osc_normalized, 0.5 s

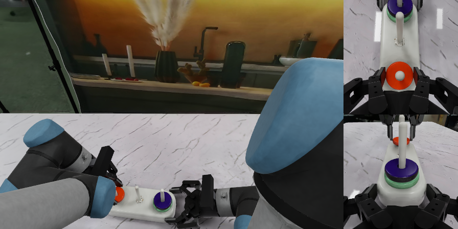R 374 -1 27, 13 90 -42, 99 -14 1, 83. L 396 165 69, -6 -43 -90, -99 13 1, 48. Camera 79 -9 727, 70 0 -71, 0 -100 0

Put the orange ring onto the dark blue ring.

[0.000, 0.000, 0.000, 0.001, -0.004, -0.002, -0.02, 0.003, 0.005, 0.495, 0.000, 0.000, 0.000, 0.82]
